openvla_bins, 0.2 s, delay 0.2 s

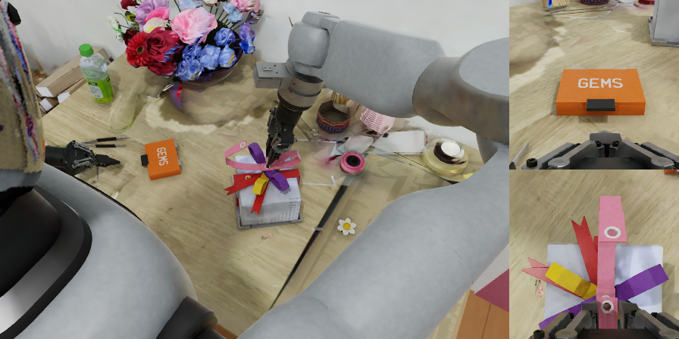R 31 -25 858, -25 60 76, -14 -80 59, 19. L -357 -20 1014, 85 8 52, 28 77 -57, 0. Camera 848, 0 -59 -81

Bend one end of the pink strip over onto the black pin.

128 130 130 128 128 128 19 128 128 128 128 128 128 0
